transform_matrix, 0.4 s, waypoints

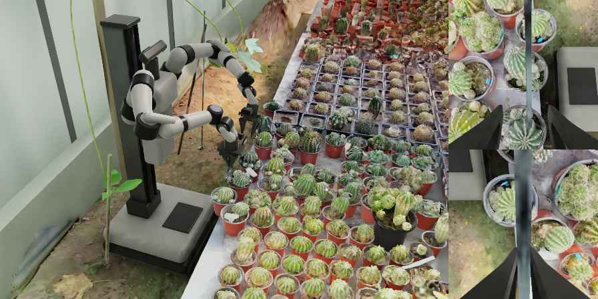R 390 -126 266, -2 1 -100, 100 0 -2, 11. L 392 82 295, 0 -61 -79, -100 0 0, 42. Camera 846 -1447 1299, -29 77 -56, 94 35 0
right matrix: -0.001 1.000 -0.016 0.390 1.000 0.001 0.013 -0.126 0.013 -0.016 -1.000 0.266; gripper: 0.011
left matrix: 0.000 -1.000 0.004 0.392 -0.793 -0.002 -0.609 0.082 0.609 -0.003 -0.793 0.295; gripper: 0.042

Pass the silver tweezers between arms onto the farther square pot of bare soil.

right matrix: 0.000 1.000 -0.005 0.393 1.000 0.000 0.008 -0.122 0.008 -0.005 -1.000 0.268; gripper: 0.000
left matrix: 0.000 -1.000 0.003 0.392 -0.798 -0.002 -0.602 0.082 0.602 -0.002 -0.798 0.295
